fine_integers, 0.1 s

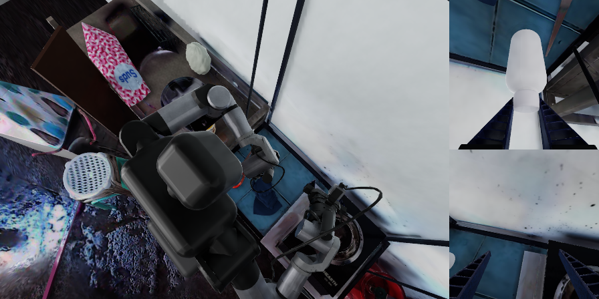R 437 -319 240, 79 21 -57, 25 -97 -1, 103. L 394 -31 172, 45 16 -88, -39 92 -3, 37. Camera 37 -144 1196, 20 22 -95, 75 -66 0
43732,-31938,23965,-26569,-3330,-13833,10340,39389,-3050,17204,-5353,25970,950,3738

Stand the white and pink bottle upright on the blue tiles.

43732,-31938,23964,-26569,-3330,-13833,10340,40051,-3359,15869,-4538,25862,1179,0
